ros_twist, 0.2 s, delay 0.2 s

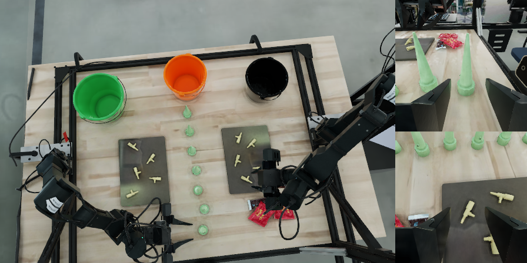R -127 -192 73, 11 65 -75, 99 -11 5, 39. L -265 40 53, -6 -96 -26, -100 6 0, 40. Camera -194 -6 1035, 25 -2 -97, -11 -99 -1

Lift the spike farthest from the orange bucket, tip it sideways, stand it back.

right_twist: {linear: {x: 0.055, y: -0.099, z: -0.034}, angular: {x: -0.27, y: 0.07, z: -0.07}}
right_gripper: {position: 0.040}
left_twist: {linear: {x: 0.000, y: 0.000, z: 0.000}, angular: {x: 0.00, y: 0.00, z: 0.00}}
left_gripper: {position: 0.040}
